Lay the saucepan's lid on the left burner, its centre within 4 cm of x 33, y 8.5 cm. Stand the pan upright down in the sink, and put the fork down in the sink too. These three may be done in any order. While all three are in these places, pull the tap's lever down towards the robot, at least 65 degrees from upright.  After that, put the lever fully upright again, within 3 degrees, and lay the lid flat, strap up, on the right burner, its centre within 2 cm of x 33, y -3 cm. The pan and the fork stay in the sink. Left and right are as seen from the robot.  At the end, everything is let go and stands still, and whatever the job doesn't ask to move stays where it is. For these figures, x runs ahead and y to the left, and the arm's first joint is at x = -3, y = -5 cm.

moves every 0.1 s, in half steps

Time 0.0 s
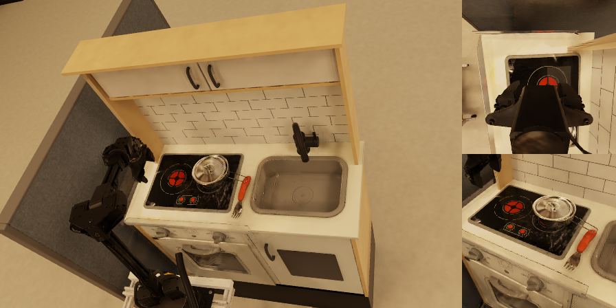C550 R368709410481595524471517406056

R526506503494514498473
R551516503488526497473
R567518505486534496484
R577522506485534494500
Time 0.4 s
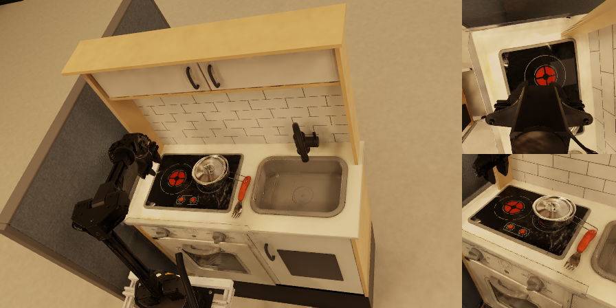C550 R376709411485596523456514411031

R571526504483534494500
R565526503481534493500
R564524502483534495500
R561524503485534496500
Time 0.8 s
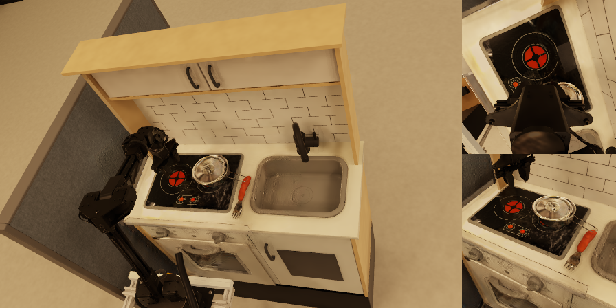C550 R387712413492598516436507423031

R565524503483534495500
R566524501483534495500
R565526503483532495500
R558524500485528496500
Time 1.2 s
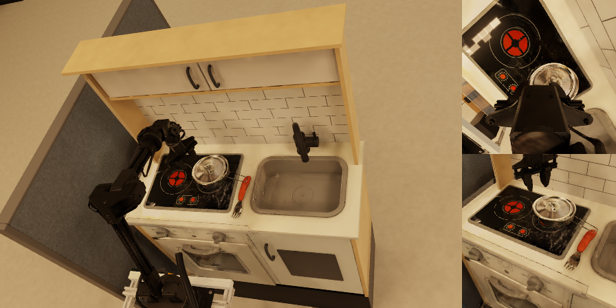C550 R398714414497600509421503439031

R544522499488522497500
R530526497490514497500
R521530497492508498500
R516532496492506500500
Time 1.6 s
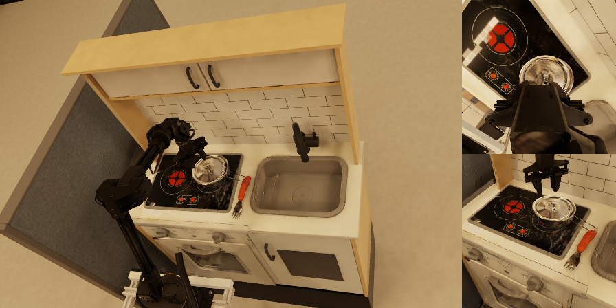C550 R403717414498600505416501446031

R514528495494504498500
R513526497494504498500
R513524497494504498500
R513526497496506499500
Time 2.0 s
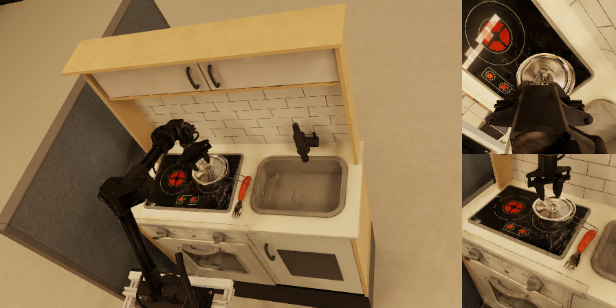C550 R404720414498600502414499449031

R513522497497506497500
R511518497
R505514497
R505512497
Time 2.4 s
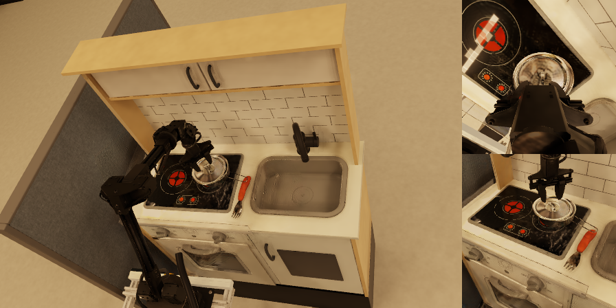C550 R405721414499600502413500450031

R505510497
R505512497
R505510497
R502508499
R502506499
R502504499
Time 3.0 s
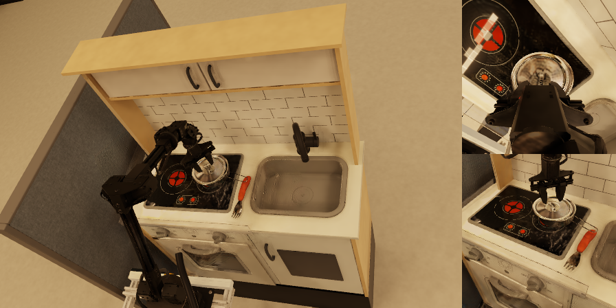C550 R406722414499600501413500450031

hold
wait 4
R500506500
R502510501
R502514501
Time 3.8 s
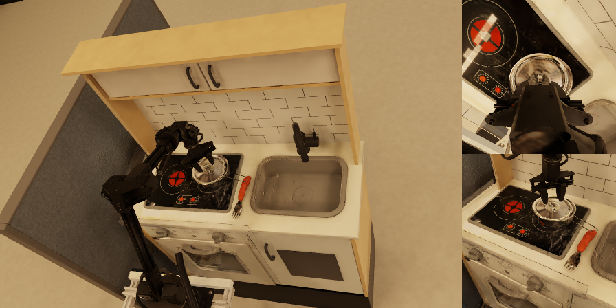C550 R406723415500600502413501451031

R502514499499498502500
R501516498
R501514496
R499516498
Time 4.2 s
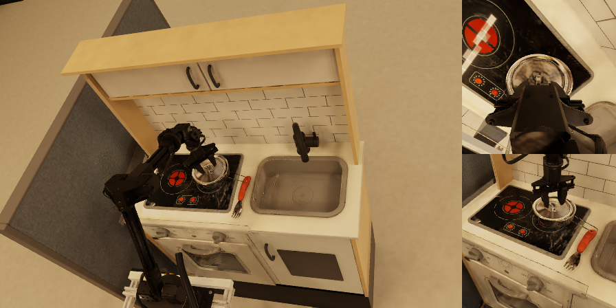C550 R407725415500600502413501451031

R499516498
R499512498
R499512498
R499514498
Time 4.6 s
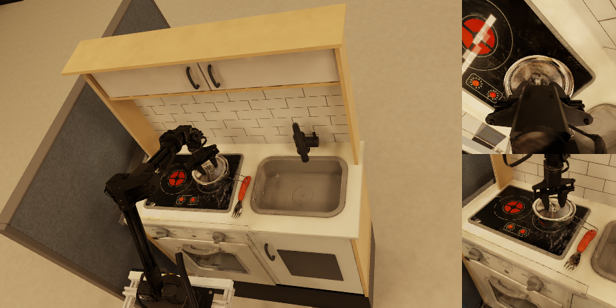C550 R407727415500600502413501451031

R499512496
R500500500500500500500
hold
hold
hold
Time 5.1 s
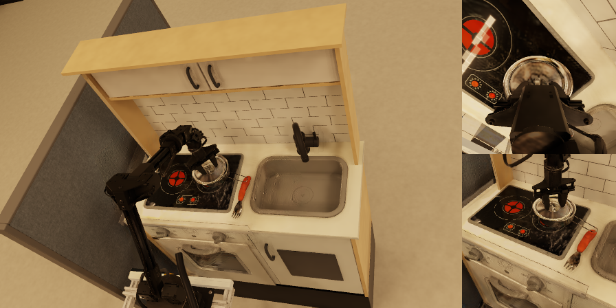C550 R407727415500600503413502451031

R501504498499500502469
R501502498500500500469
R494480500500502500482
R485456500500506500495
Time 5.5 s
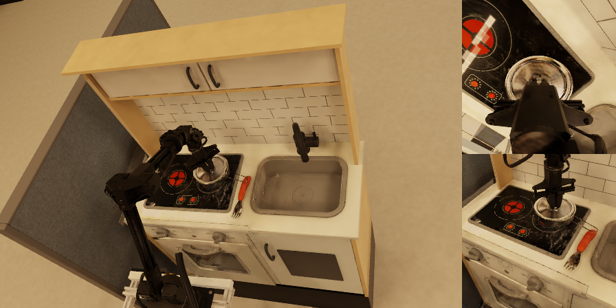C550 R407727414500600502412501452006

R465460507500518500495
R445474513502532501495
R427476518504532499495
R420480514502530501495
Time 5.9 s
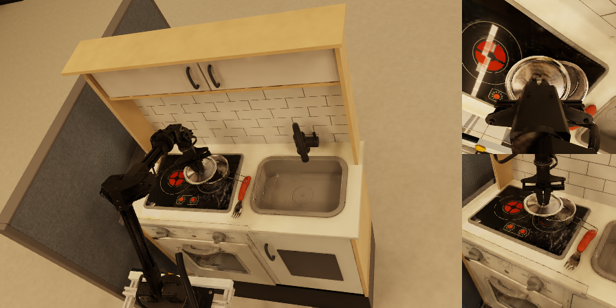C550 R398726415499600499403499475006

R422476515502530501495
R424474513502530501495
R426478514502530501495
R425484511502530501495
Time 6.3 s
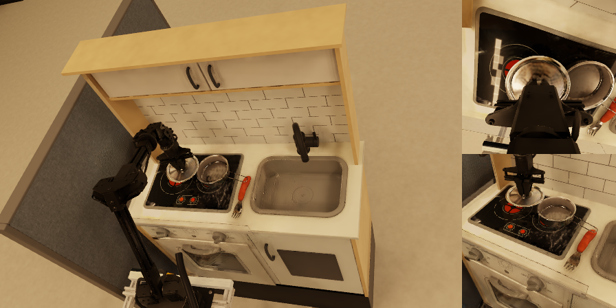C550 R386722418500600500400500501006

R440500509502532501495
R453514506500532500495
R472530505500518500495
R483532504
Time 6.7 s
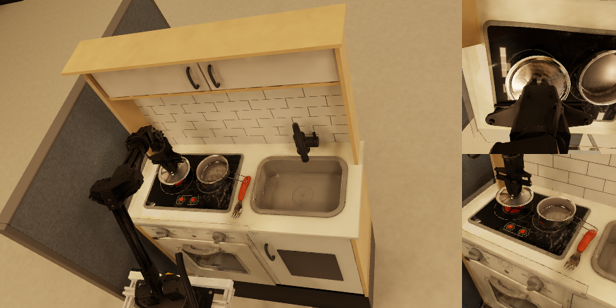C550 R380726419500600500402500519006

R489528501
R490522499
R490518499500502500495
R492514500
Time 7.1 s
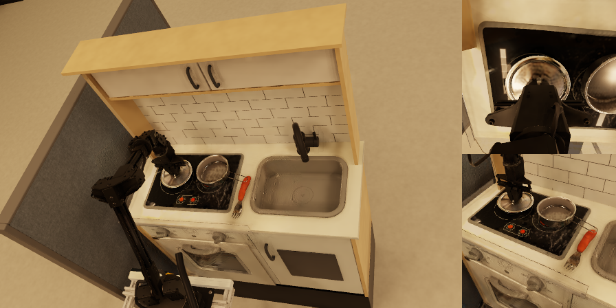C550 R380730420500600500402500520006

R491512502
R490512499
R492514500
R492510500
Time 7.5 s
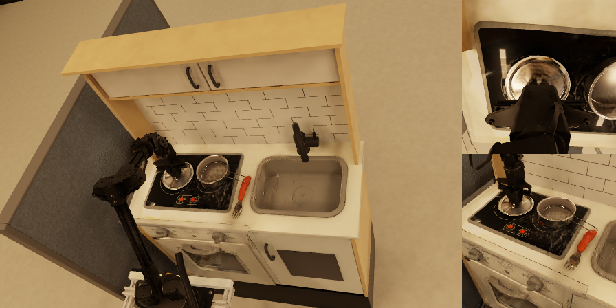C550 R379733420500600500402500520006

R492502500
R492498500
R491496502
R491496502
R491496502
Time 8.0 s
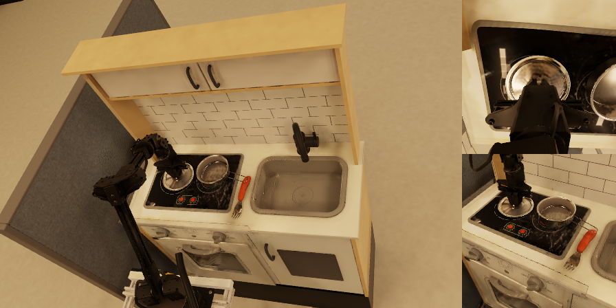C550 R379734420500600500402500520006

R493496502
R496496501
hold
hold
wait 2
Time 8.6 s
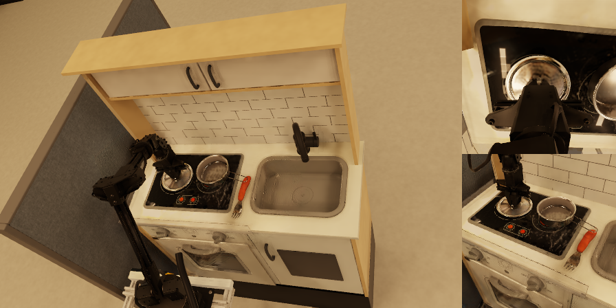C550 R378734420500600500402500519006

R512456495502502501529
R522414487499502502529
R545424477502504501522
R563454471504506501505
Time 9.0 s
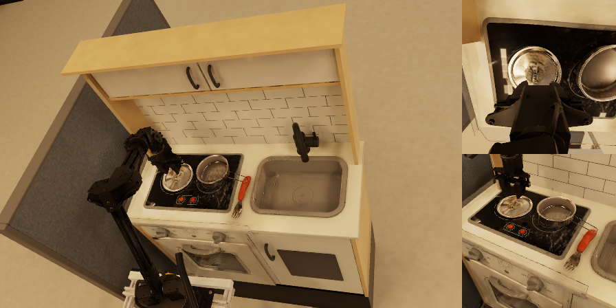C550 R381724417500600500402500521033

R576478462502510501500
R557488473500508500500
R556486475502506501500
R564486469502504501500
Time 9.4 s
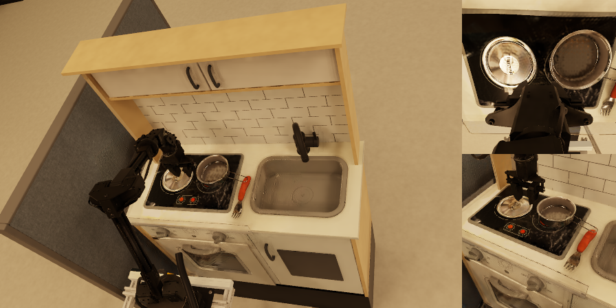C550 R392722410500600499403500524033

R574488461502508501500
R559488472502508501500
R557490471502506501500
R563492465502504501500
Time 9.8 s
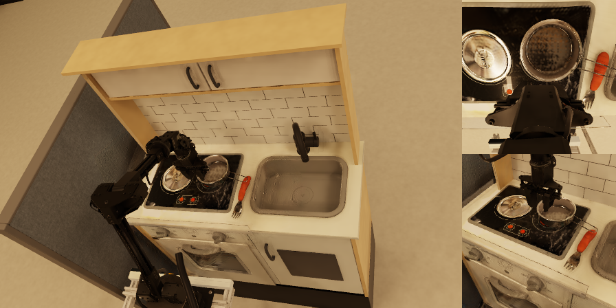C550 R402721404499600499404500526033

R573492459502508501500
R555492471502508501500
R555500473502508499500
R564510469502506499500
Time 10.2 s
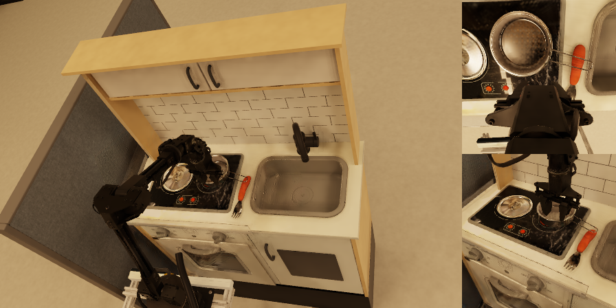C550 R412721399500600500405500530033

R569512466500508500500
R557508471500508500500
R542516480500506500500
R531526483
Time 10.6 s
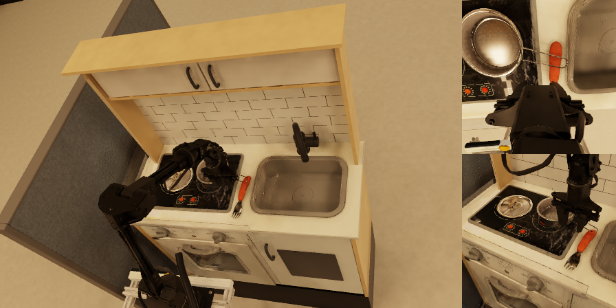C550 R421723395500600502406500534033

R526526486
R522526485498502501500
R520524487
R518520488
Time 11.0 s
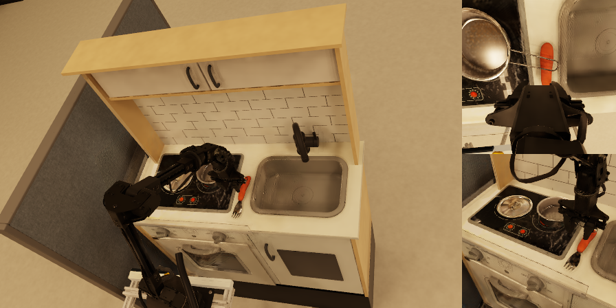C550 R425726394501600502406500534033

R515518489498502501500
R513518489
R515518489
R513516489
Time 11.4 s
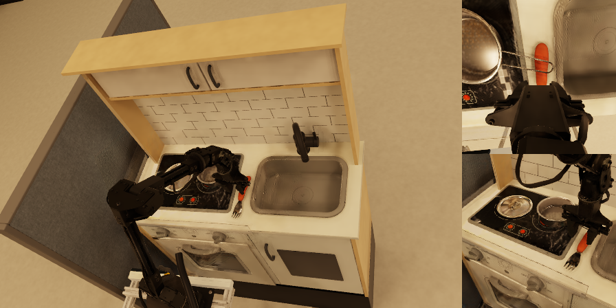C550 R427729393501600502406500535033

R508512492
R506510493
R504508493
R505506495
R505506495
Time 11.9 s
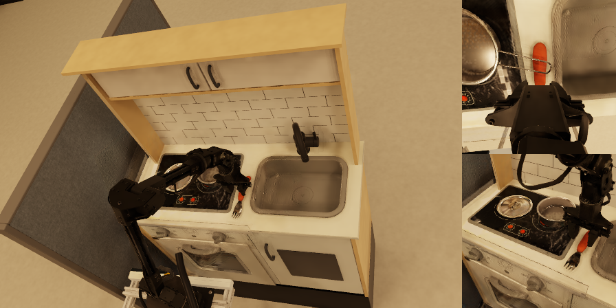C550 R427730393501600502406500535033

R503504495
R503504495
R501502496
R501502498
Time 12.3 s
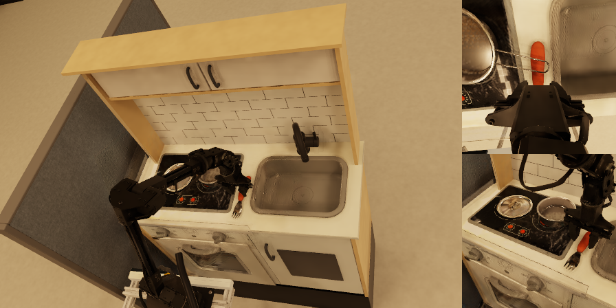C550 R428730392500600501406500535033

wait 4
R500506500
R501512498
R501512498
R501514498
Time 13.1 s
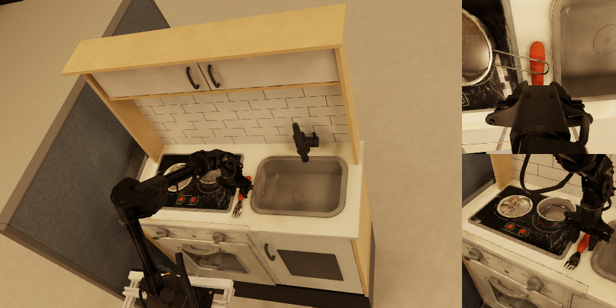C550 R428732392501600501406500535033

R501516498
R501514498500498500500
R501512498
R500514500
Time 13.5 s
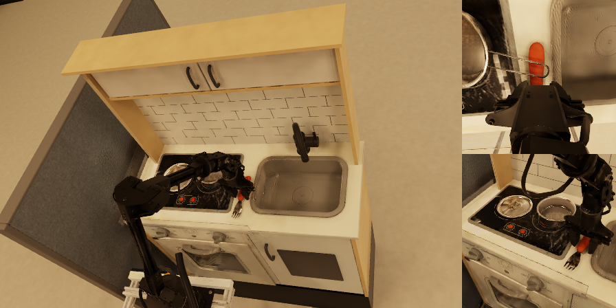C550 R428734392501600502406500534033

R498512499
R498512499
R498512499
R498510499
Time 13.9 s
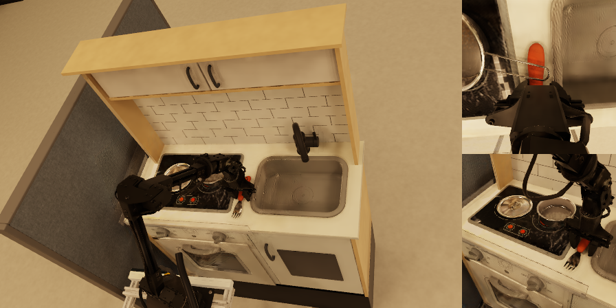C550 R428736392501600502406500534033

R498512499
R499518498
R500500500
R500500500500500500500
R500504500
R498504499
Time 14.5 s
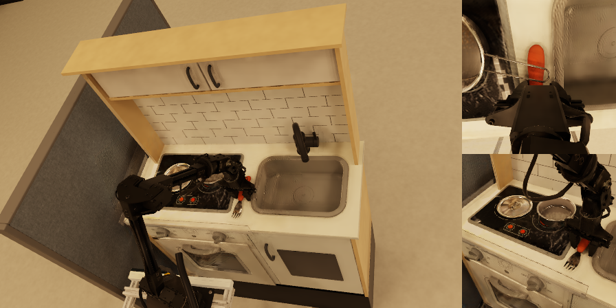C550 R429736393501600503406500534033

R500504500500500500467
R499504498500500500467
R499506498498500501479
R499504498498500501481
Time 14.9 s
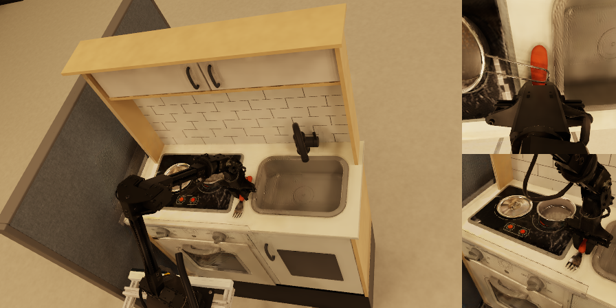C550 R429736393502600503406500534019

R499504498498500499481
R499502498500500500481
R503492497
R508482494
R527484484
R548486475
R558484476500500500490
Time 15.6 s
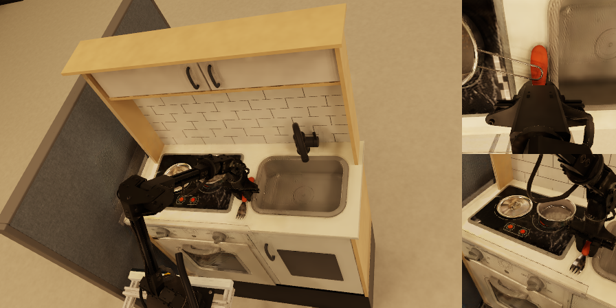C550 R431736391500600503404499529019

R564484477501496498490
R572482486501486496490
R575482490501478498490
R556480508500468500490
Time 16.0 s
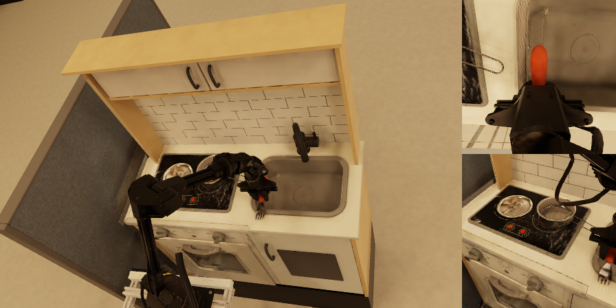C550 R442734388500600502402499520019

R550476515501464498490
R551476517501464498490
R552478515501464498490
R541488517501464498490
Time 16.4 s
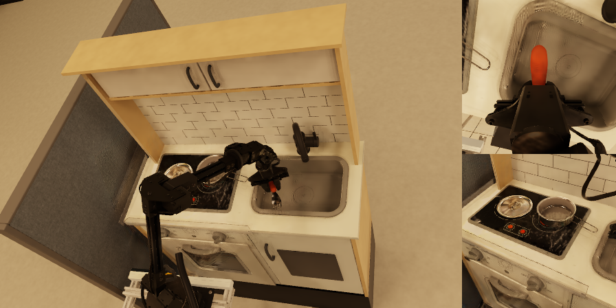C550 R452731392499600502401499488019

R531496514499464498490
R521504516499464498490
R512508516501464498490
R509532515501474498490
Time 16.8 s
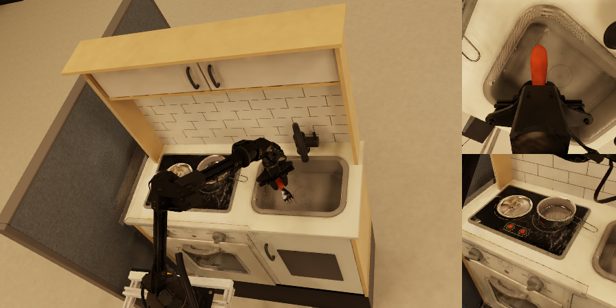C550 R455734394499600501407499464019

R507548512501484498490
R506542510501490498490
R502536507
R504526509503498497490
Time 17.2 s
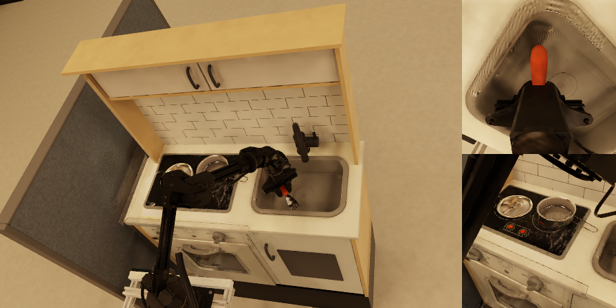C550 R455744394498600500409498459019

R502524507
R504520507
R504514507
R504508507
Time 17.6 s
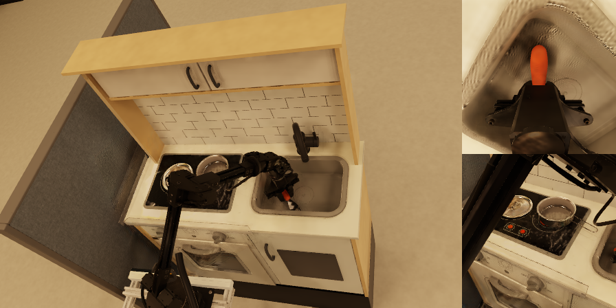C550 R455750394498600499409497459019

R504504507
R504504509
R504504509503498497490
R504504509
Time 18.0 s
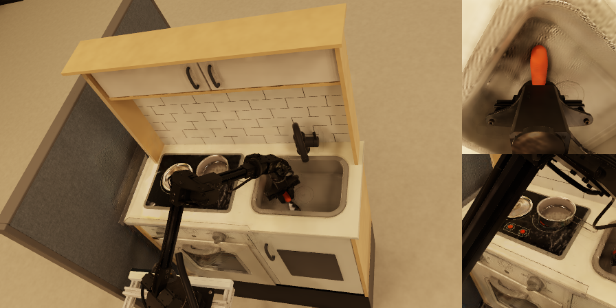C550 R455752394498600499409498459019

R504500507
R502496507
R502496507
R502496507
R502496507
R502496507
R503496505
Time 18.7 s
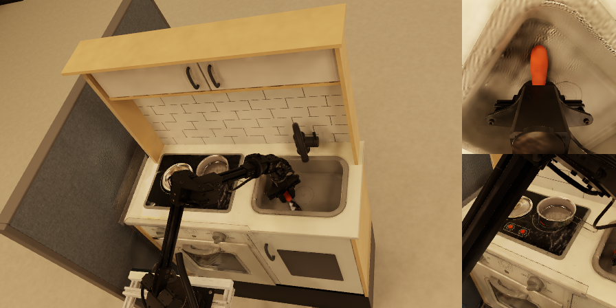C550 R456752395499600500409499459019

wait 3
R501498502501498498514
R502498501501500498514
R502498501500500500512
hold
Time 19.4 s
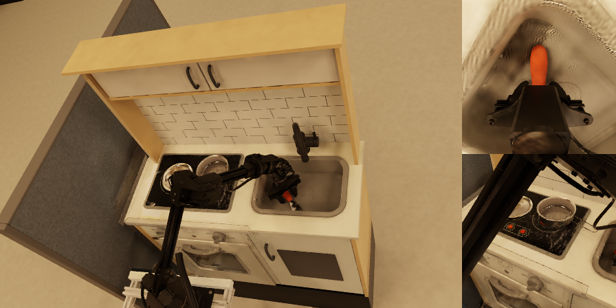C550 R456752395499600501409500459031

hold
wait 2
R499456498
R498412499
R495388503502496499500
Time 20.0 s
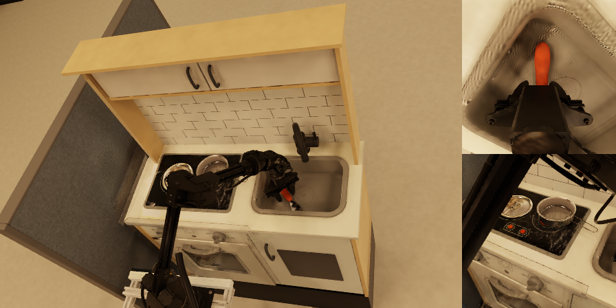C550 R455745394497600499409497459031

R494378509505494495500
R475396510503480497500
R459412516503466497500
R443430522503460497500
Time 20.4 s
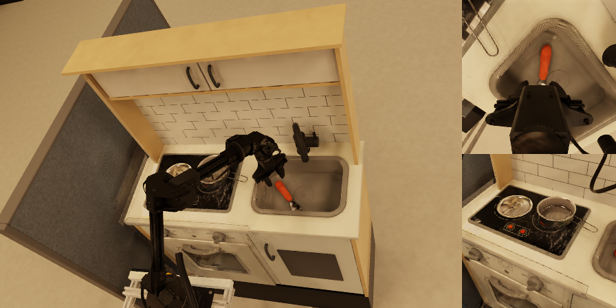C550 R451727396499600501416500446031

R434440524502460499500
R428458525502460499500
R423472527502460499500
R446482519502476501500
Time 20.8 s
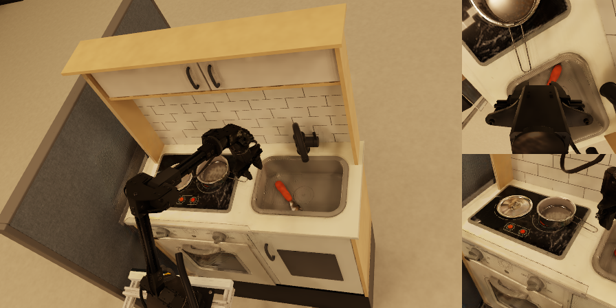C550 R439722400499600501432500427031

R448488516502478501500
R447492515502476499500
R445492515500476500500
R461490515502482499500
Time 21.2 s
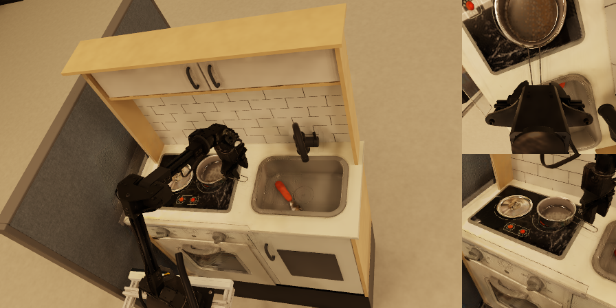C550 R431721402499600499442499418031

R475502508502488499500
R483512504502492499500
R484516504502494501500
R484512504502494501500
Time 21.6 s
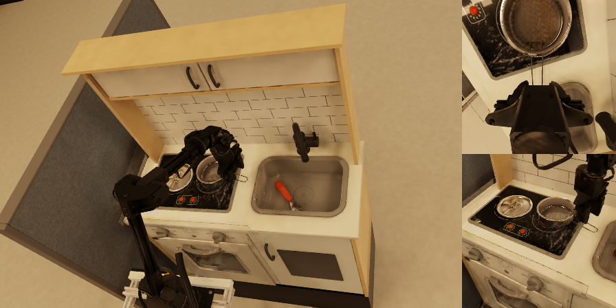C550 R428723403500600501446501416031

R487512503500494500500
R487512501
R487514503500494500500
R487514503500494500500
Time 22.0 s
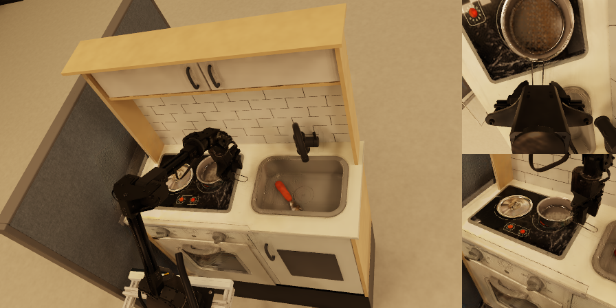C550 R427724404500600502447502415031

R487514501
R492508500
R494504500
R496502499
R494504500
R496504499
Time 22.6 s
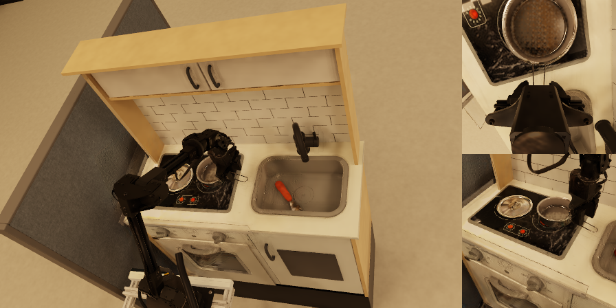C550 R426726404500600502448502414031

hold
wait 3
R498508501500500500508
R496514501499500502508
R496516501499500502505
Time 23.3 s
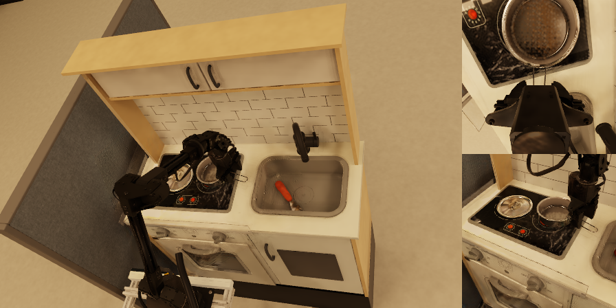C550 R425727404500600502449501414038

R498516501
R498516501
R496516501
R496512501
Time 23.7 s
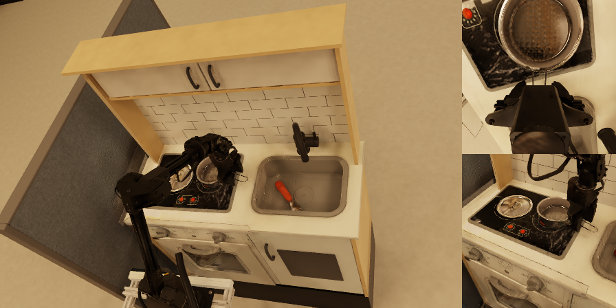C550 R425730405500600502450501414039

R498506501
hold
hold
hold
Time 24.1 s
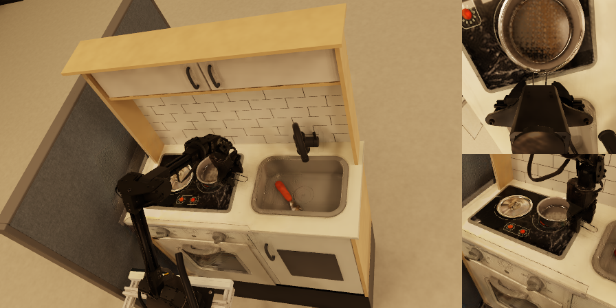C550 R425731405500600501450501414039

R500500500500502500461
R500500500500502500461
R498500499499502502474
R500498500500502500480
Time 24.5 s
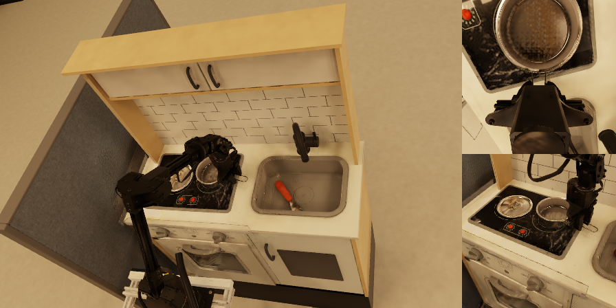C550 R425731405500600501449501414021

R502498501500502500480
R501500498500502500480
R503482497500504500490
R507464498500510500490
R507470496500524500490
R509482496500538500490
